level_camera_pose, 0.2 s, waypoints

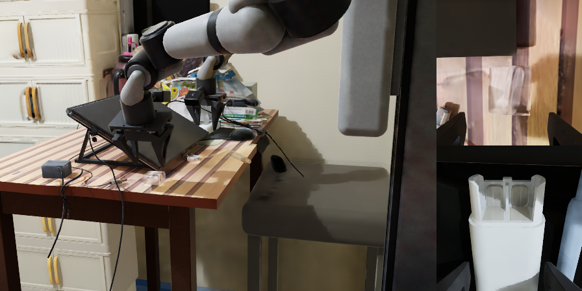R -37 282 1371, -1 100 0, -94 -1 33, 47. L -135 253 920, 9 94 32, 96 0 -28, 52. Camera 307, 0 24 97, 100 1 0
R491571593499600500406499533047 L466563480509594532596500472052

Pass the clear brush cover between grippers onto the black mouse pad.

R491565592499600499406500533047 L467567481509594532596500472053
